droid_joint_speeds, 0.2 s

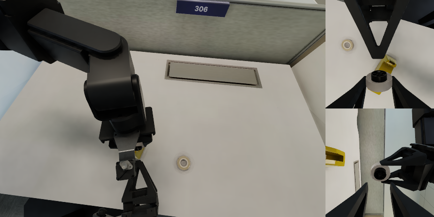R joints -26 18 46 -95 59 10 -30, 413 76 203, 25 97 0, -1 0 100, 35. L joints 75 -37 -82 86 75 -57 -70, 425 126 217, -6 -27 -96, -97 26 -1, 39. Camera 452 38 549, 20 40 -89, 91 -41 2

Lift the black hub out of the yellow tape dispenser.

[-0.01, 0.00, 0.01, 0.01, 0.00, -0.01, 0.00, 0.65, 0.00, 0.00, 0.00, -0.01, 0.00, 0.00, 0.00, 0.67]
